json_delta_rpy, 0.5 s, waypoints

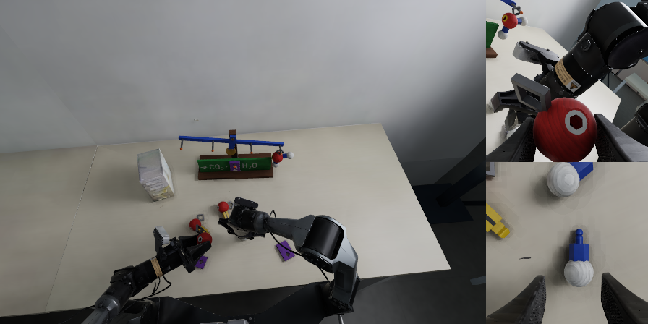R 233 -27 64, 17 -3 -99, -38 -93 -4, 44. L 161 94 214, 45 -87 -18, -68 -47 57, 45. Camera -87 -25 983, 56 -3 -83, -9 -100 -3

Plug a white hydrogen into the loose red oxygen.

{"right": {"position": {"x": -9.6, "y": -1.5, "z": 1.7}, "rotation": {"roll": 0.2, "pitch": 3.0, "yaw": -2.0}}, "left": {"position": {"x": -0.1, "y": 0.0, "z": 0.1}, "grip": 0.00}}
